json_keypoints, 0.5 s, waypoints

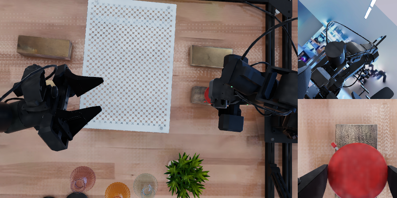R 67 -243 75, 2 34 -94, 100 -8 0, 51. L 39 54 287, 27 -94 23, -71 -3 70, 78. Camera -4 1 846, 7 -8 -99, 3 -100 8
{"right": {"points": [64.4, -283.4, 187.6, 31.6, -239.8, 75.0, 102.4, -245.3, 74.6]}, "left": {"points": [6.2, 166.5, 259.7, 3.7, 52.5, 321.6, 73.7, 55.9, 252.5]}}

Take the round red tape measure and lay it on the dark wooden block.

{"right": {"points": [64.1, -277.7, 170.5, 37.7, -235.0, 57.8, 95.1, -239.4, 57.4]}, "left": {"points": [5.3, 165.9, 259.2, 3.3, 52.1, 321.9, 73.9, 55.8, 251.4]}}
